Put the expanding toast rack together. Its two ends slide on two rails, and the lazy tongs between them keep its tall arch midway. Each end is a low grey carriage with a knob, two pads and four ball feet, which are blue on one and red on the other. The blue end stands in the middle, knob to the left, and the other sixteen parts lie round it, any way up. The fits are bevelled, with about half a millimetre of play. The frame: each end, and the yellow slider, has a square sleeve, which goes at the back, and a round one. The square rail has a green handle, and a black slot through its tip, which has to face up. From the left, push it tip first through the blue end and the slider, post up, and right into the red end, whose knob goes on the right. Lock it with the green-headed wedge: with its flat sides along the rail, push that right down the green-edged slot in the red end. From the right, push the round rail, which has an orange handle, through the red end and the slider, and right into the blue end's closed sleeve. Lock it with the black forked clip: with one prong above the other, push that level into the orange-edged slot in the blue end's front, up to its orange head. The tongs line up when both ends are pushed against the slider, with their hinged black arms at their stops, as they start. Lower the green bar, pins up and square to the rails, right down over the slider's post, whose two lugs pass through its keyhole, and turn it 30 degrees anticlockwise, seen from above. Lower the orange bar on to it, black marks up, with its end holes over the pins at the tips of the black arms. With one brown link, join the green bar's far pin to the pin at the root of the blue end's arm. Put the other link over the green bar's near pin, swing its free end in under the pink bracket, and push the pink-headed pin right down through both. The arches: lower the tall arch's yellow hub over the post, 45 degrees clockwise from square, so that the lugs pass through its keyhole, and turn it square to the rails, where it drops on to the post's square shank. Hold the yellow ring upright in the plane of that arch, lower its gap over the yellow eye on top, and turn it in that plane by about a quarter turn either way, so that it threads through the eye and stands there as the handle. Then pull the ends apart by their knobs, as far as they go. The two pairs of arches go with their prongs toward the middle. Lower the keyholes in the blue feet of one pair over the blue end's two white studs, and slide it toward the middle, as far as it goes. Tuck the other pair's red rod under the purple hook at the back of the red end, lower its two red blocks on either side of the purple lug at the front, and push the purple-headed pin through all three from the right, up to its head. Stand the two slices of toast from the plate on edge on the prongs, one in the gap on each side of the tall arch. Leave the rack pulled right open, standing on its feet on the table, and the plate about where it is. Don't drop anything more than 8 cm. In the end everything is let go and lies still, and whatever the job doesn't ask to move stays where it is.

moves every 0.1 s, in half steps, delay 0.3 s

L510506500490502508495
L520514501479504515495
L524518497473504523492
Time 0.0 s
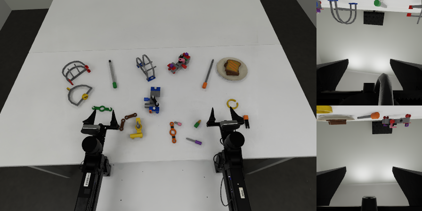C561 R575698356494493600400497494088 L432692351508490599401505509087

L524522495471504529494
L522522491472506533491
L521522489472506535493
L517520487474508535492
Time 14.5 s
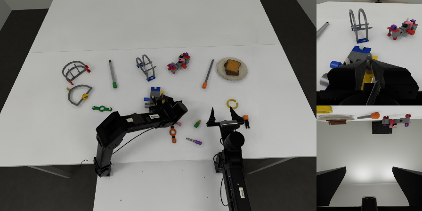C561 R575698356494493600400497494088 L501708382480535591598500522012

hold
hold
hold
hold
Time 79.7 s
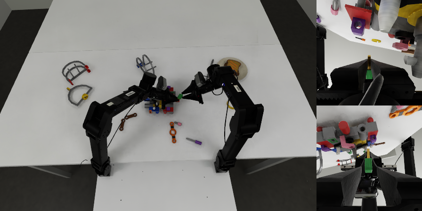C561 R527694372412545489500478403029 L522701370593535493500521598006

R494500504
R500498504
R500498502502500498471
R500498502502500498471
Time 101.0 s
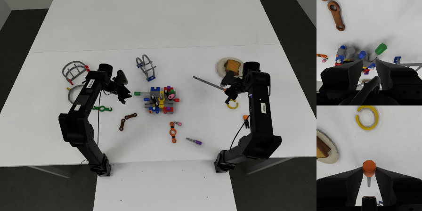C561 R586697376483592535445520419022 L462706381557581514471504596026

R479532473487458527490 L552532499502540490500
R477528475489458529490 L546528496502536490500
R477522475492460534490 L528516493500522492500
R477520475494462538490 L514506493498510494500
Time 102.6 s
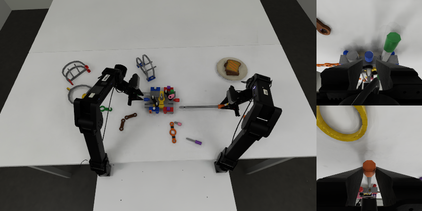C561 R581719369440580503498502400021 L474714382565576498503500600026

R470498495495504514490
R474492495495504514490
R476490493495502514490
R478490491495502516490
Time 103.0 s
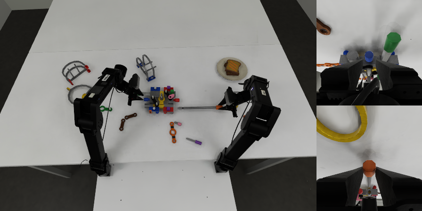C561 R580721369440580503498502400021 L474714382565576498503500600026

R478490491495502516490
R478488491495502514490
R480488491495502514490
R484492493498502510490
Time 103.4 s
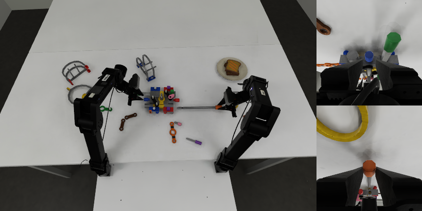C561 R579721369439579503497502400021 L474714382565576498503500600026

R490496496498502508490
R496496498
hold
hold
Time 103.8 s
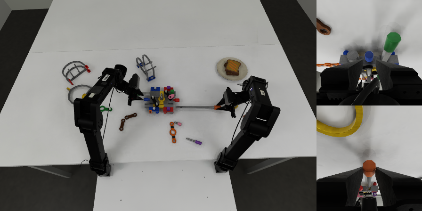C561 R577720368436577503497501400022 L474714382565576498503500600026

hold
hold
L510510498
L518520499
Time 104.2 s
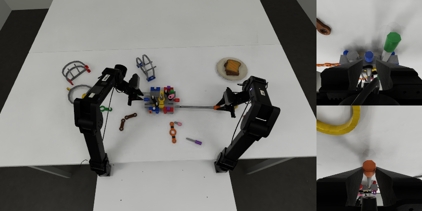C561 R577720368435576502496500400022 L474714382565576498503500600026

L520522503
L516518505
R494500500 L514514505
R488498499 L512514505
R484498499 L506510504
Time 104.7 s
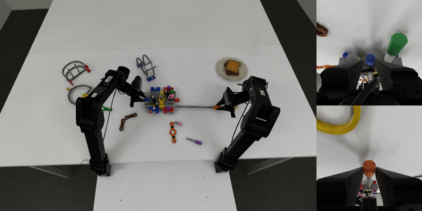C561 R577720368435576502496500400022 L477718381565576497505500600026

R484498501 L502504504
R486500503 L498500506502500500474
R486500503 L498500504500500500474
R484500503 L498500504500498502481
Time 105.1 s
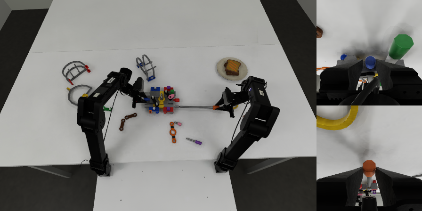C561 R574719368435576502497500400022 L479719381565576497505500600026

R484500501 L498500502500498502481
R490500502 L498500502500500502481
R496500502
hold
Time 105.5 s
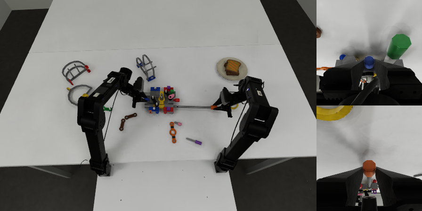C561 R571719368435576502497500400022 L479719381565576497505500600020

hold
hold
hold
hold
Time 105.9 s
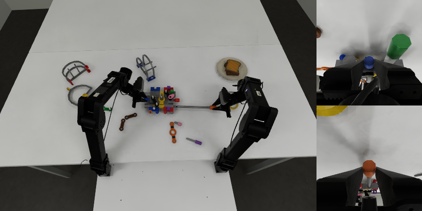C561 R571719368435576502496500400022 L479719381565576497505500600020

R486500501
R472500503
R466500502500498500490
R466500502
R466500500
R464498500
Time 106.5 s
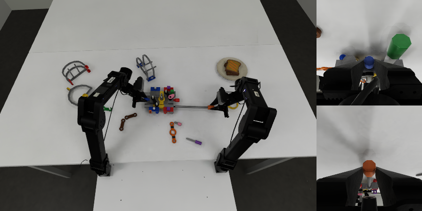C561 R567719369435576502497500400022 L479719381565576497505500600020

R464500500
R464500500500502502490
R464500502
R462498502
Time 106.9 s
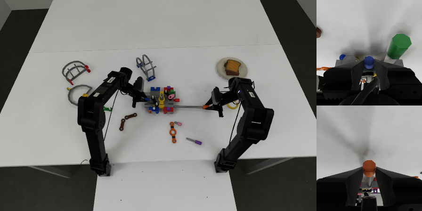C561 R559719369435576502497500400022 L479719381565576497505500600020

R462498502
R464498502
R462498504
R462498504
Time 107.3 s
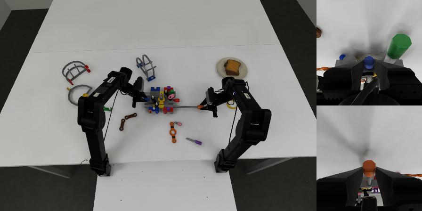C561 R552719369435576502496500400022 L479719382564576497505500600020

R462498504
R464498504
R464498502
R466500502
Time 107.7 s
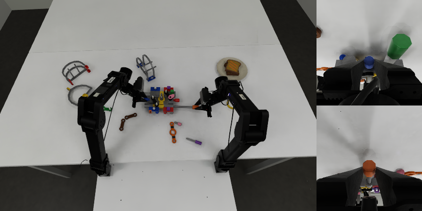C561 R546719369435576502496499400022 L479719382564576497505500600020

R476500503
R484500503
R484498501
R488498501
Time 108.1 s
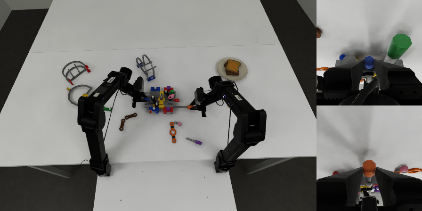C561 R539719369435576502496499400022 L479719382564576497505500600020

R488500503
R486500503
R488500503
R488500503
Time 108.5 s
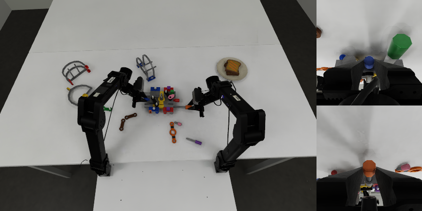C561 R537719369435576502496499400022 L479719382564576497505500600020

R484500503
R486500503
R492500502
R494500504
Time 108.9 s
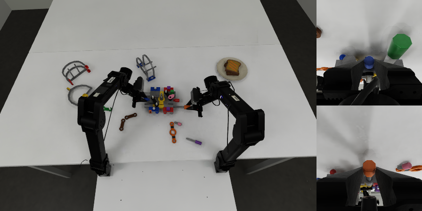C561 R535719369435576502495498400021 L479719382564577497505500600020

R494500504
R494500504
R494500504
R494500502
R494500502
R496500502
R496500502
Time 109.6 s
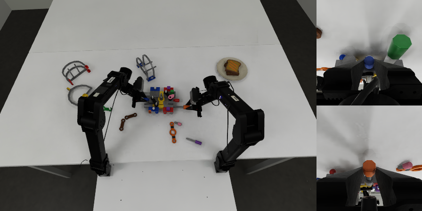C561 R535719369435576502495499400022 L479719382564577497505500600020

R496500502
R496500502
R496500502
R496498502
R498500502
R500500500500500500490
R500500500500500500514
R500500500500500500511
R500500500500500500508
R512504501
R512504501
R510504500
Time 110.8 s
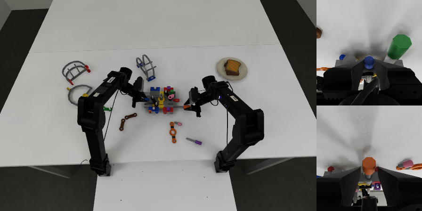C561 R533719369433575502497500400031 L479719382564577497505500600020

R516492499 L502500500500500498514
R522480499 L500500500500500498510
R526472499 L490488500500500498508
R526470497 L478474503
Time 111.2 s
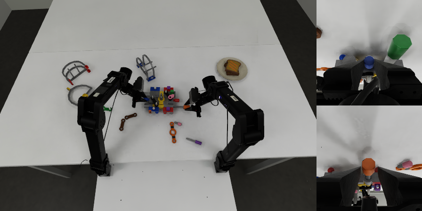C561 R535718369435576501496498400031 L479720381564577497505500600025

R516480497 L478472501
R506490496 L482476501
R500496498 L486482499
L488482499
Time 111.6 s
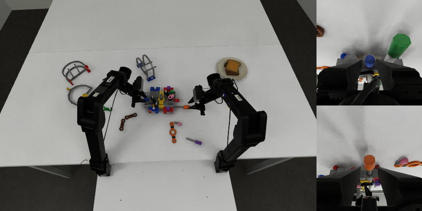C561 R539714369435576502495498400031 L477717382564577497504501600029

L486482499
L490484500
L494488500
L496492500
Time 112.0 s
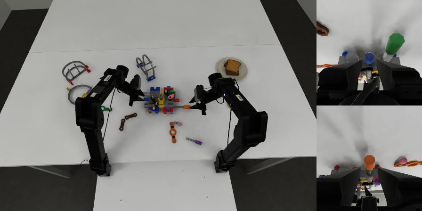C561 R540714369435576502495498400031 L475715382564577497504501600029

L496492500
L496492500
L498494502
hold
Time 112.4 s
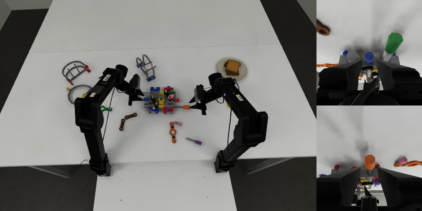C561 R540714369435576502495499400031 L474714382565576497504501600029

hold
hold
hold
R526502503498512496500 L514476495500492506500
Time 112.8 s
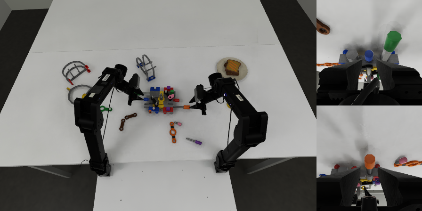C561 R540713369435576502495499400031 L475713382565576498504500600029

R552504508494524492500 L529452489500484510500
R572508509493534488500 L543442484501474512496
R578512508491536486500 L545450482501466512500
R578512504489538485500 L547474484502458508500
R578512502489538487500 L549492484504452504500
R578512496489540487500 L549498488506450498500
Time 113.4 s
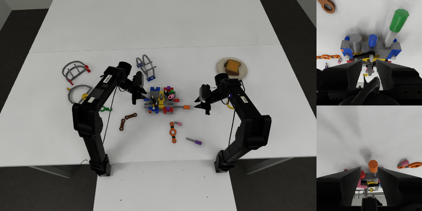C561 R550713370440579511479497402031 L482703378560580506493499600026

R578512494489540487500 L549492490508452490500
R579512490489540487500 L544486492507452484500
R579510486489540487500 L543482490507454480500
R577510482489542487500 L539478488507456476500
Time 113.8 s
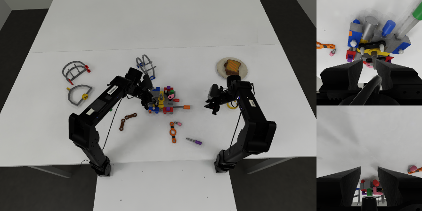C561 R566715370450584521452493412031 L492702372557579525464497593026

R577510478489542487500 L537476488507458472500
R575510474488542489500 L533472488506460468500
R575510472488542489500 L531470485504462466500
R572510467486544489500 L527466483502464462500
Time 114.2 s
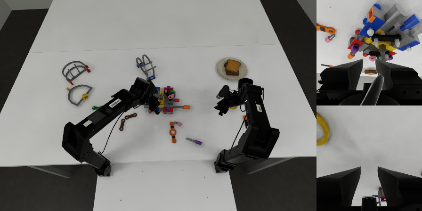C561 R579715367461588527433493426031 L499700367558572538444501583026

R572510465486544489500 L525466481502466462500
R568510461488544489500 L521466481500468460500
R566508459488542489500 L517464481500470458500
R564508457488542489500 L513466483498474460500
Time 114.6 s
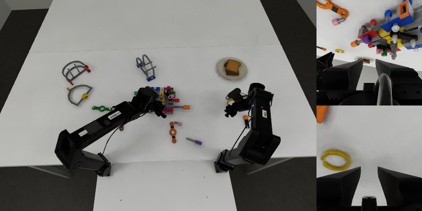C561 R592716361474592530416493447031 L504697361563560549431515571026

R560508455488542491500 L511466486498478464500
R540506468492528494500 L504474496501484476500
R531504471494524494500 L500482504503488488500
R532506469494526494500 L498488510504492494500
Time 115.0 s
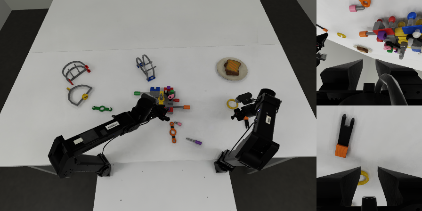C561 R605717353487595529404495474031 L507693355568546556428535560026

R534506470492526494500 L500490508504494496500
R527504477494520496500 L500490508504494496500
R521504481494516496500 L498490508504494496500
R517504481494514496500 L498492506
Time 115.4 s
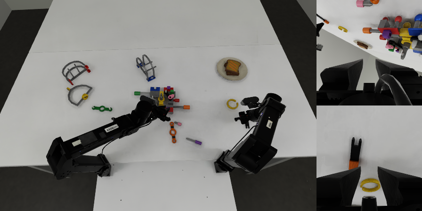C561 R609718349493596528401497486031 L508692354569545558427537558026

R517504483496514496500 L500494504
R517504483496514496500
R517504485496512496500
R517502485496512496500
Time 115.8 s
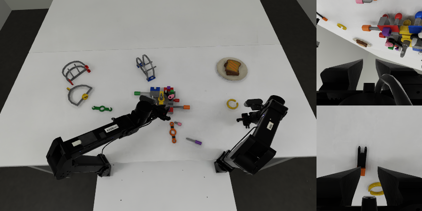C561 R612718345497596527400498495031 L507691355568543560426537557026

R515502487496510496500
R510502490496508498500
R506504494496504498500
R504504494
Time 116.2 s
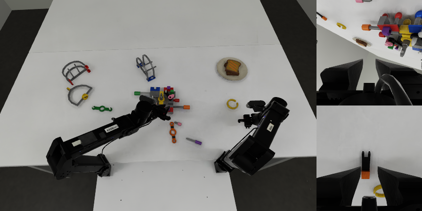C561 R613718344499597526400499500031 L507691356568542560426537557026

R506502496
R506502496
R504502498
hold
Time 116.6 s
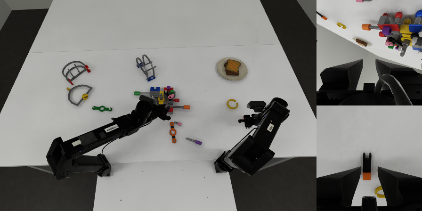C561 R614718343499597525400499501031 L507691356568542560426537557026

hold
hold
R502514504
R502526506
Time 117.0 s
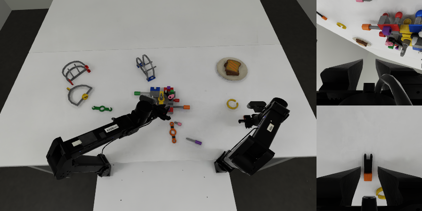C561 R614718343500597524400500501031 L507691356568542560426537557026

R502528508
R502524508
R502518508
R502516508
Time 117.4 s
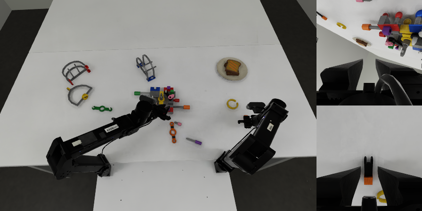C561 R614722343500597524400499502031 L507691356568542560426537557026

R502510506
R502504502
R500502502502500500469
R502500502502500500469
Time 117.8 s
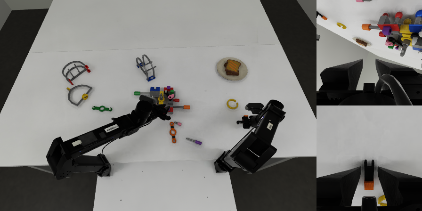C561 R615725344500597524400500502031 L507691356568542560426537557026

R500502500500500500483
R498502500500500500484
R500502500500500500484
R500482500
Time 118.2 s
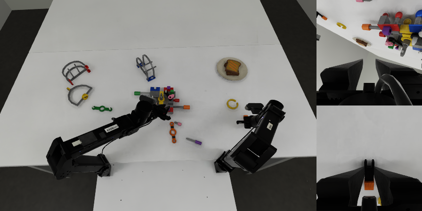C561 R615725344500597525400500502017 L507691356568542560426537557026

R500460500
R500446500
R498446498
R496468496
R494486496
R496496496
